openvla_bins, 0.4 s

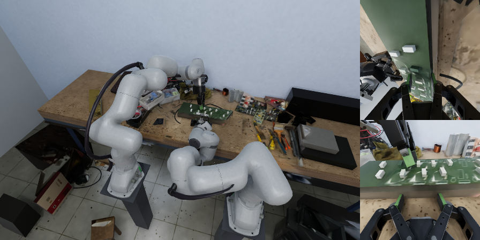R 166 2 1386, 24 -40 89, 97 19 -18, 87. L 166 -98 1407, 14 93 33, 37 -36 86, 52. Camera 1014, 0 -70 -72

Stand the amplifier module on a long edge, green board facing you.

126 132 125 128 128 128 253 125 127 114 148 135 130 125
